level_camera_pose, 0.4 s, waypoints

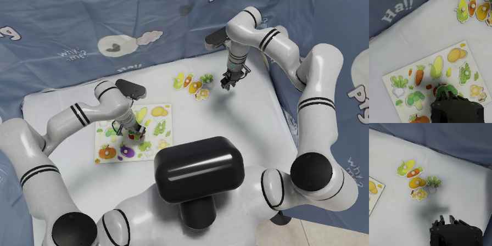R 174 864 387, 6 99 -10, 83 1 55, 22. L -180 897 220, 1 100 -2, 93 -1 -35, 12. Camera 950, 0 96 27, 100 0 0
R544716347506599490583501555022 L455724305501600498593499465012

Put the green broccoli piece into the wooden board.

L439725305500600498596499473000
